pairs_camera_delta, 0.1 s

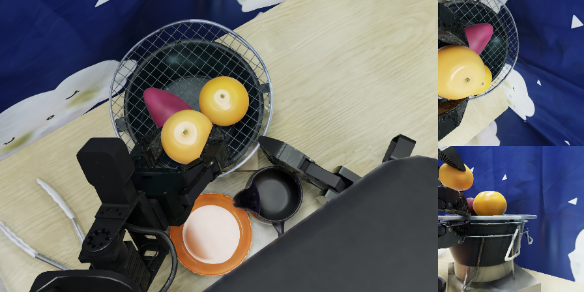R 70 -4 843, -85 -52 11, 2 17 99, 7. L -36 -28 762, 30 -65 69, 91 0 -40, 72. Camera 1007, 0 -16 -99

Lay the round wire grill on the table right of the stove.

R: grip=-7 | L: position x=-7 y=-77 z=+15 rotation rx=-2.1 ry=-0.1 rz=+3.9 grip=-18
